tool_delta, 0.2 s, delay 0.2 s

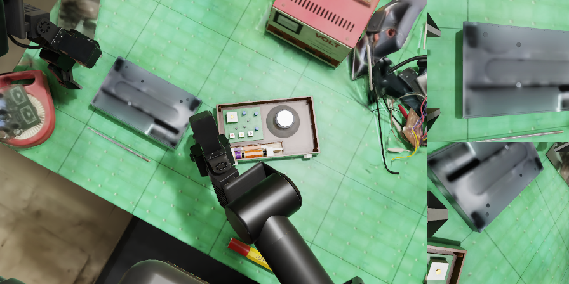R -26 997 184, -25 74 62, 93 0 38, 0. L -292 1004 334, 30 94 -17, -48 0 -88, 81. Camera 1059, 0 99 16, 100 0 0

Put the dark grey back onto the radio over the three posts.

L498501501500500499501
